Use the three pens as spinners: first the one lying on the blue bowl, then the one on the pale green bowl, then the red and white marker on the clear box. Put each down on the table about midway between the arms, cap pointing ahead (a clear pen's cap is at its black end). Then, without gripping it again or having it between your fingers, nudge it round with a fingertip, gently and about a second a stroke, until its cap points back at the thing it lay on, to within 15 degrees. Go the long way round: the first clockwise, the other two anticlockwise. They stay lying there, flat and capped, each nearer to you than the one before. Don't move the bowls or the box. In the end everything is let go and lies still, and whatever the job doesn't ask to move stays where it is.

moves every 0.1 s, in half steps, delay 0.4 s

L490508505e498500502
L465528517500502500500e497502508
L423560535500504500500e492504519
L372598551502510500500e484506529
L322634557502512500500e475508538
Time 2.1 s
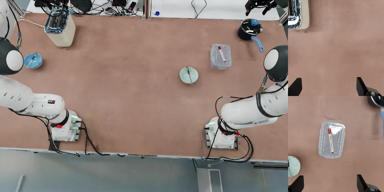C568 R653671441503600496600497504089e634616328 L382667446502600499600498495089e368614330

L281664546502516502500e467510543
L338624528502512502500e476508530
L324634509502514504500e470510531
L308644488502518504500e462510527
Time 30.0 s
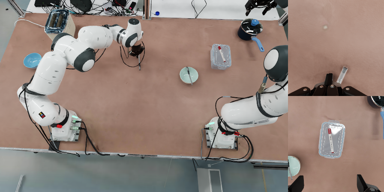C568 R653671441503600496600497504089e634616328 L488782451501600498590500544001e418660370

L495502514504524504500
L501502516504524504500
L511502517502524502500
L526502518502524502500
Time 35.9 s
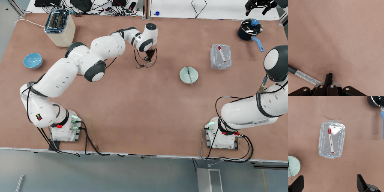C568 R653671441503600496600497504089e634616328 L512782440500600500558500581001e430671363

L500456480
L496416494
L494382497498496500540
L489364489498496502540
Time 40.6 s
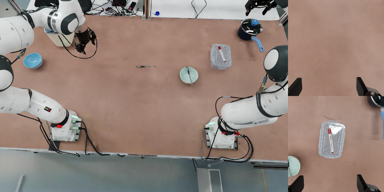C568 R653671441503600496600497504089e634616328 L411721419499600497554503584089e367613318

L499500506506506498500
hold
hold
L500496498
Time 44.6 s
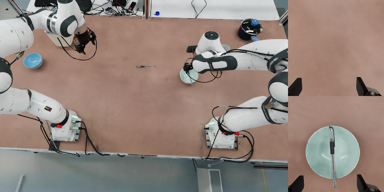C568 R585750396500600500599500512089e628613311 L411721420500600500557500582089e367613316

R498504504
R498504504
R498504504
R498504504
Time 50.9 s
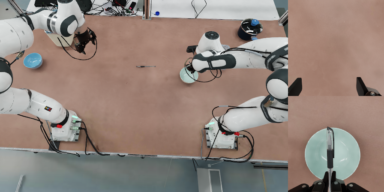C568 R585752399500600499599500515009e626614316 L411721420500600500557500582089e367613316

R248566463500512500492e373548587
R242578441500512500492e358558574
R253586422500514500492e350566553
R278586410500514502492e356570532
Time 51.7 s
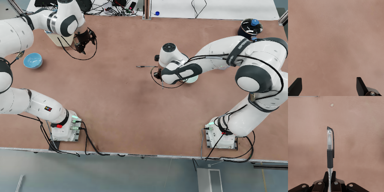C568 R525766383501600499600499503009e600623330 L411721420500600500557500582089e367613316

R474502506
R489492517
R495490514
R495490508
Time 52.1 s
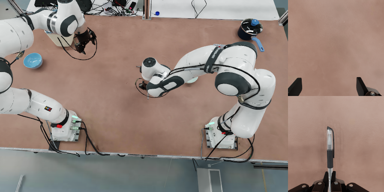C568 R506776370501600498600499499009e586631332 L411721420500600500557500582089e367613316

R495490506
R494492504
R496492500
R498494498
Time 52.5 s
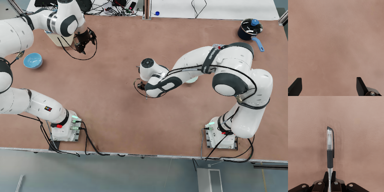C568 R506776372501600499600499498009e585632332 L411721420500600500557500582089e367613316

R500494498
R502496498
R502496500
R504496500
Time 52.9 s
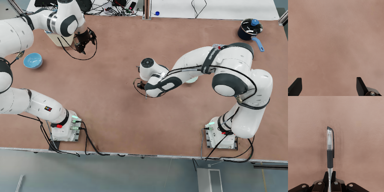C568 R505775373500600500600500499009e585632332 L411721420500600500557500582089e367613316

R504496500
R502496498
R502496498
R504498498
R504498498
R504500498
R504500498
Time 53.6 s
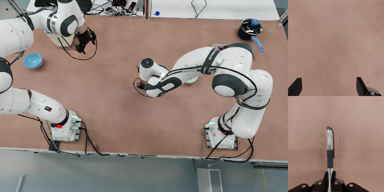C568 R505775373500600500600500498009e585632331 L411721420500600500557500582089e367613316

R504514498
R506528498
R504538498
R500546498
R496544500
R492542503
R490536505500500500518
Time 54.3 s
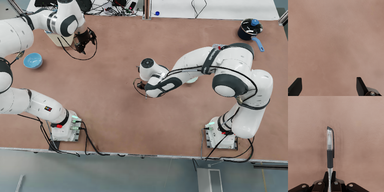C568 R506775372500600500600500498009e585632331 L411721420500600500557500582089e367613316

R490530505500500500518
R488524505500500502518
R488522505500500502508
R488494505
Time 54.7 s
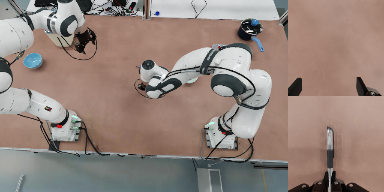C568 R506778372501600500600499498009e584633332 L411721420500600500557500582089e367613316

R490462505
R469452489
R453446470
R440462449
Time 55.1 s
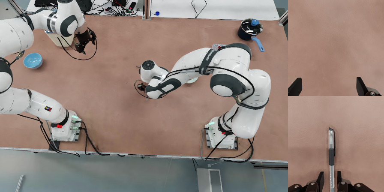C568 R506779372500600500600500498026e583633332 L411721420500600500557500582089e367613316

R432484435
R452496452
R457512461
R462524473
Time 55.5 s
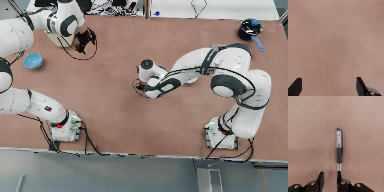C568 R500775370498600501600502498026e583633331 L411721420500600500557500582089e367613316

R460530477
R466526483
R487520485498500496474
R503514490498500496474
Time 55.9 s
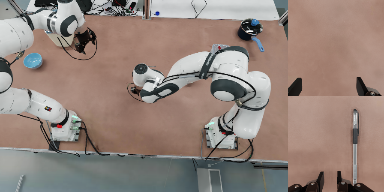C568 R494774362498600501600502498026e581634328 L411721420500600500557500582089e367613316

R515508491498500496475
R519506490498500496491
R521504490
R519502490
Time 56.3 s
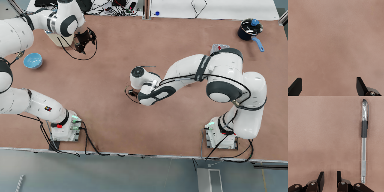C568 R491777360499600501600501498010e578636328 L411721420500600500557500582089e367613316

R517500491
R515498491
R511496493
R509494493
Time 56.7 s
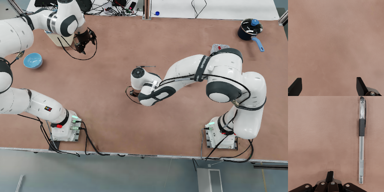C568 R493778359500600500600500498000e578636328 L411721420500600500557500582089e367613316

R507492493
R507492493
R507492493
R507492493
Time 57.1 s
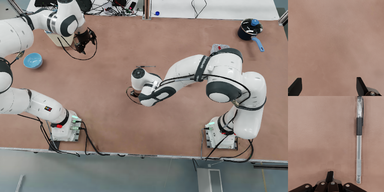C568 R494779359500600500600500498000e578636328 L411721420500600500557500582089e367613316

R508492495
R506492498
R506492500
R506496501
R506498501
R508500499
R508502499
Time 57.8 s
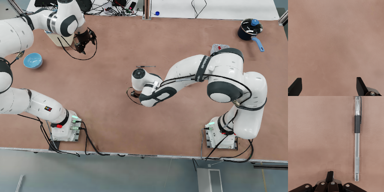C568 R494778358500600500600500498000e579635327 L411721420500600500557500582089e367613316

R504502500
hold
hold
hold
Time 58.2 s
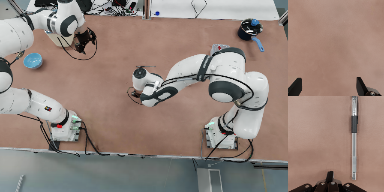C568 R496777358500600500600500498000e580634327 L411721420500600500557500582089e367613316

hold
R514508505
R533514509
R549518512
R557518515
R565510513
R569502510
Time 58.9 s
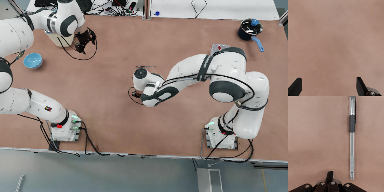C568 R497778358500600500600500497000e581634328 L411721420500600500557500582089e367613316

R577496510
R585492513
R588492523
R587494531
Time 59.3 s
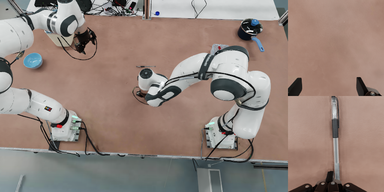C568 R506781360500600500600500496000e583632329 L411721420500600500557500582089e367613316

R582496543
R575498554
R557498553
R542496551
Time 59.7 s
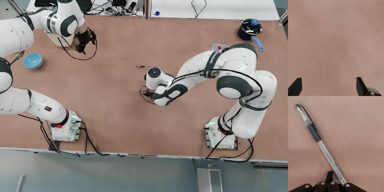C568 R518781362501600500600499496000e588629329 L411721420500600500557500582089e367613316

R515486517500508502500
R495478488500518502500
R483472467500524502500
R481472461500524502500
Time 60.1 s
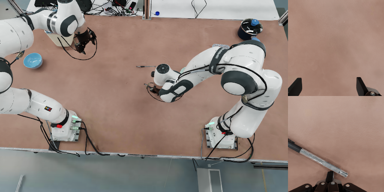C568 R529782370501600500600499497000e592627331 L411721420500600500557500582089e367613316

R488478471498554500500
R495484484498584500500
R500490494498608500500
R502494498498616500500
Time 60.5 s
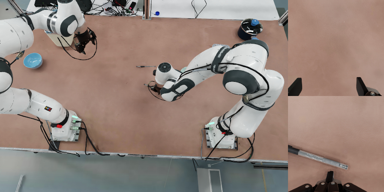C568 R527780368500600501599500488000e593626330 L411721420500600500557500582089e367613316

R494500499498584500500
R488506501498548500500
R484510505496522500500
R485510507496512500500
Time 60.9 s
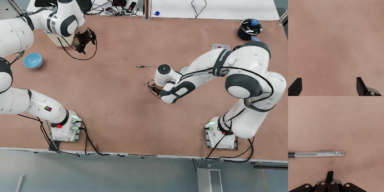C568 R527778367500600501583501444000e593625327 L411721420500600500557500582089e367613316

R483512509498508500500
R483516511
R481516512
R481516512
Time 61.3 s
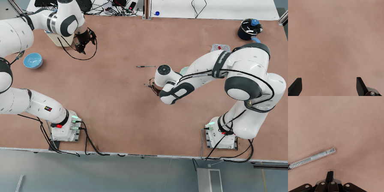C568 R527778366500600501571501429000e593625326 L411721420500600500557500582089e367613316

R481516510
R481516510
R481516510
R481514510
R485514507
R490510505
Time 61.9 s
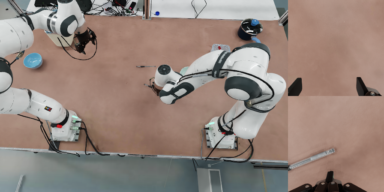C568 R527779366499600501570501428000e592625326 L411721420500600500557500582089e367613316

R496504502
hold
R504494500
R506492500
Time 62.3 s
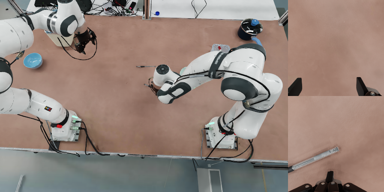C568 R524781367500600501568501427000e590627326 L411721420500600500557500582089e367613316

R502494500
R500496500
R496496500
R494498502
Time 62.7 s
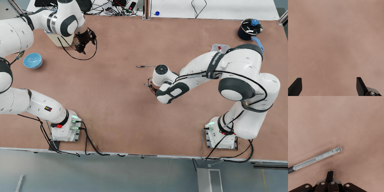C568 R524781368500600501569501427000e588628326 L411721420500600500557500582089e367613316

R496498500
hold
hold
hold
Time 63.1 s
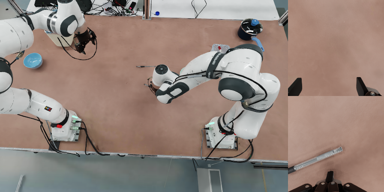C568 R523781368499600501569501428000e588628326 L411721420500600500557500582089e367613316

hold
R511504517
R519506537
R526506548
R527506554
R531506554498496498500
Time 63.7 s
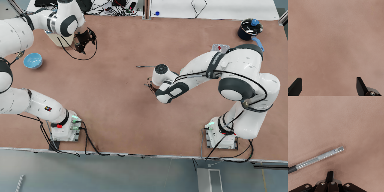C568 R523781368499600501569501428000e589628327 L411721420500600500557500582089e367613316

R531506554498490498500
R533508559500486500500
R534508567500486500500
R528508574500486500500
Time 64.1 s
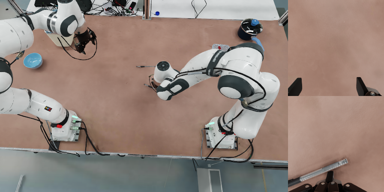C568 R527781375500600500570501428000e589628329 L411721420500600500557500582089e367613316

R521508579500484500500
R506506578498484500500
R496506573498484500500
R487506561498484500500
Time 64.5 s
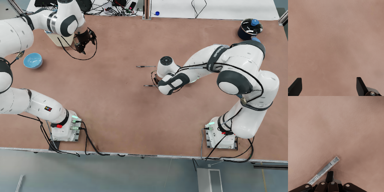C568 R532781384500600501575500434000e590629333 L411721420500600500557500582089e367613316

R482506550498484500500
R481506536498484500500
R482504526500484500500
R489504515500484500500
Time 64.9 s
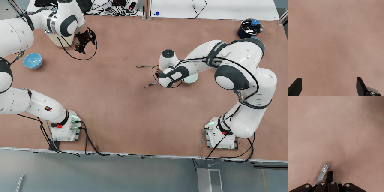C568 R534781396500600500580500440000e590630337 L411721420500600500557500582089e367613316

R495506508500484500500
R497506510500482500500
R495508514500482498500
R488508525500482498500
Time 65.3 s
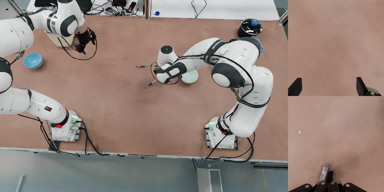C568 R531781400500600500585500447000e589632340 L411721420500600500557500582089e367613316

R481508534500482498500
R470508547500482498500
R460508555502482498500
R449508558502482498500
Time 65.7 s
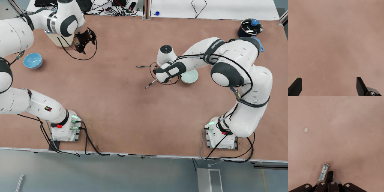C568 R530781401499600500589500454000e589633341 L411721420500600500557500582089e367613316

R441508557502482498500
R430510546502482498500
R423510537502482498500
R428508526502482498500
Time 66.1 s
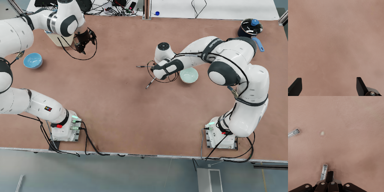C568 R525781407499600499592501461000e587637344 L411721420500600500557500582089e367613316

R436508521502482498500
R453504518502482496500
R467502517504482496500
R481502516504482496500
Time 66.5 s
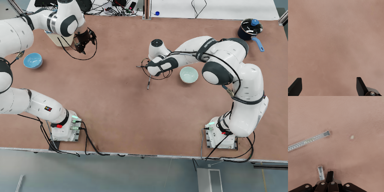C568 R514781411498600499595501469000e583642347 L411721420500600500557500582089e367613316

R491502513504482498500
R499504512504482498500
R503506510504482498500
R495508510504482498500
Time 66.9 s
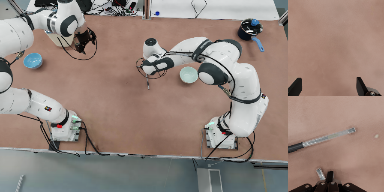C568 R507781412499600498597501477000e580645348 L411721420500600500557500582089e367613316

R485508511502482498500
R469508511502482498500
R457508512502482498500
R444506503504482498500
